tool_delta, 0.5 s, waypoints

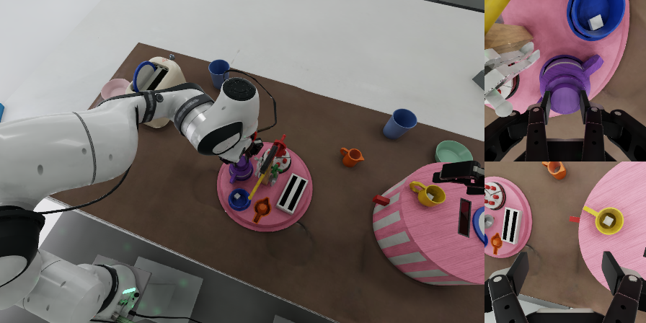R 428 508 193, -15 94 30, 94 23 -25, 78. L -10 762 371, -1 100 0, -94 -1 -34, 39. Camera 859, -1 90 43, 100 1 0

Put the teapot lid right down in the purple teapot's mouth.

R497404516516511461499 L501504429510521492461
